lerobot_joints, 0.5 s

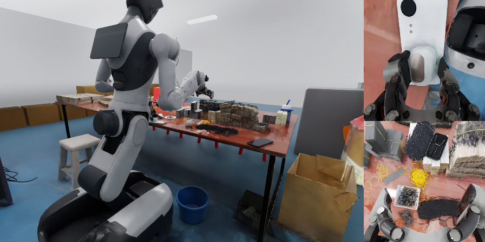R joints -89 -80 94 -125 -77 -4 64, 459 -250 238, 80 11 -59, 14 -99 1, 121. L joints 83 -52 -57 -105 67 -41 -52, 280 150 35, 9 -40 -91, -97 -24 1, 45. Camera -735 -868 381, 79 56 -25, 58 -81 1
{"right_j1.pos": -88.9, "right_j2.pos": -79.9, "right_j3.pos": 93.6, "right_j4.pos": -125.4, "right_j5.pos": -77.5, "right_j6.pos": -4.3, "right_j7.pos": 63.8, "right_grip.pos": 100, "left_j1.pos": 83.2, "left_j2.pos": -52.3, "left_j3.pos": -56.8, "left_j4.pos": -104.9, "left_j5.pos": 67.4, "left_j6.pos": -40.7, "left_j7.pos": -52.2, "left_grip.pos": 37}

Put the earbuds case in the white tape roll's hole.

{"right_j1.pos": -88.9, "right_j2.pos": -79.9, "right_j3.pos": 93.6, "right_j4.pos": -125.4, "right_j5.pos": -77.5, "right_j6.pos": -4.3, "right_j7.pos": 63.8, "right_grip.pos": 100, "left_j1.pos": 71.8, "left_j2.pos": -54.5, "left_j3.pos": -56.9, "left_j4.pos": -103.5, "left_j5.pos": 54.9, "left_j6.pos": -38.3, "left_j7.pos": -64.1, "left_grip.pos": 0}
